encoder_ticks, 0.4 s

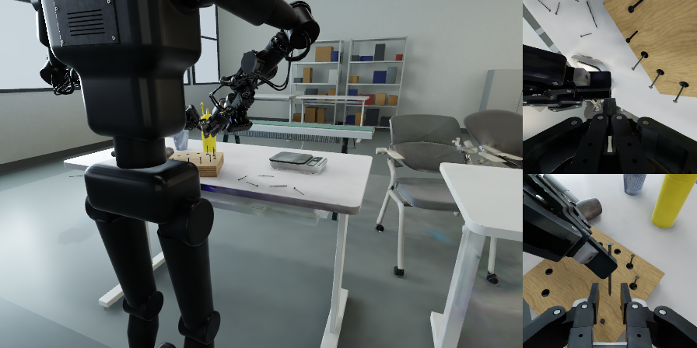R joints 68 -20 -23 93 80 2 14, 327 15 140, 33 70 -64, 90 -43 -1, 25. L joints -23 32 -32 -104 -93 15 -14, 333 44 159, 45 -70 -56, 34 71 -62, 2. Camera -575 -596 339, 87 39 -31, 41 -91 0
2820,1822,1790,3104,2957,2066,2202,25,1792,2408,1688,868,989,2219,1886,2

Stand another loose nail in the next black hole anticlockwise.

2852,1710,1764,3207,2958,2042,2197,26,1757,2439,1698,876,1047,2247,1914,0
